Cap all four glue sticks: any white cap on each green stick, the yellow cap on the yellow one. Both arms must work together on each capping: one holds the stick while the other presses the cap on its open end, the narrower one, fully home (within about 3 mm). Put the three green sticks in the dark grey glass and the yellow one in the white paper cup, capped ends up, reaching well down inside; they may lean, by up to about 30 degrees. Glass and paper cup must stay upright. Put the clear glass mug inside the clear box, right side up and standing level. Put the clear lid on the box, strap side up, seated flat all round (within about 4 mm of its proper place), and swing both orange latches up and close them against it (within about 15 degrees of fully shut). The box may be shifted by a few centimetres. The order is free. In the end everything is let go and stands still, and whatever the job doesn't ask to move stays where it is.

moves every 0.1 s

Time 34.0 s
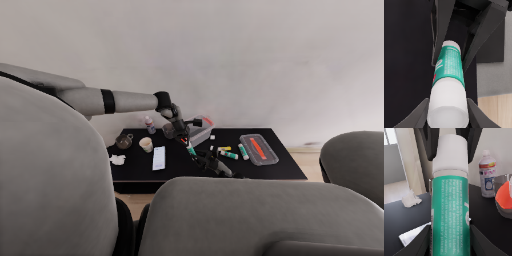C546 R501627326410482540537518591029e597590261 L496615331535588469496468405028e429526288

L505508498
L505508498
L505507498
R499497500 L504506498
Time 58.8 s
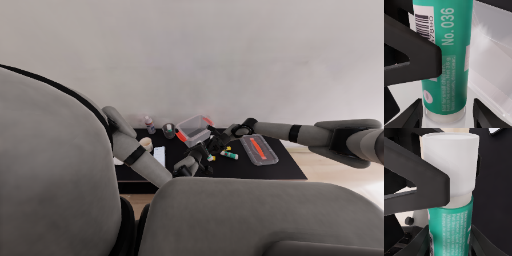C546 R518624323420538453489567573029e601552287 L513616332530539587425566496039e442546296

L500496502
L500497501
L500497501
L500498501494505500500
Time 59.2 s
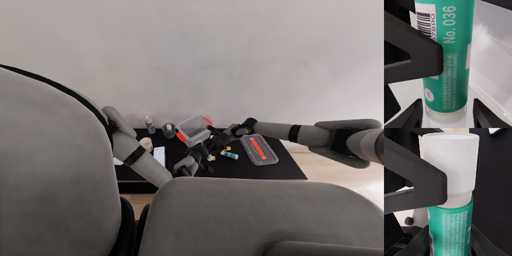C546 R518624323420538453489567573029e601552287 L513617332532540586425566497039e441545295

L500500500488511499500
L495496503487512498500
L492499503486511499500
L495496503486512499500e479473477
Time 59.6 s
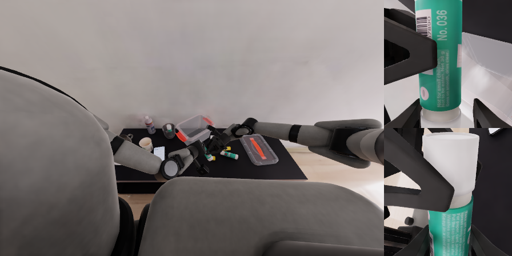C546 R518624323420538453489567573029e601552287 L514618332546556569425566496039e430535287

L497494503487513498500e485476481
L495497502487512498500
L497497502487512498500
L497496504487512499500
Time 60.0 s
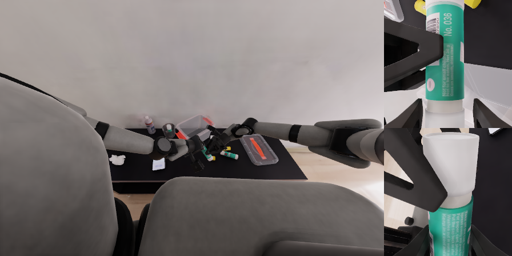C546 R518624323420538453489567573029e601552287 L514617331558568545425566496039e427527282

L497495504487513499500
L498496503486513498500
L499496503486512498500
L502496501486513497500
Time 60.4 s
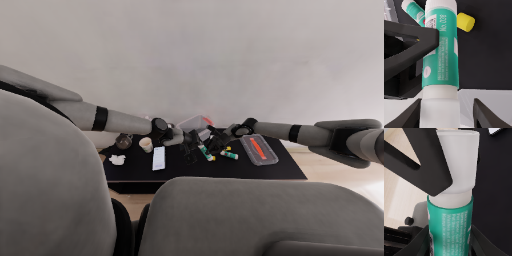C546 R518624323420538453489567573029e601552287 L512617331564575519425566496039e429524285

L502496501486513497500
L503497501486513497500
L504497500486513497500
L504497499485513497500
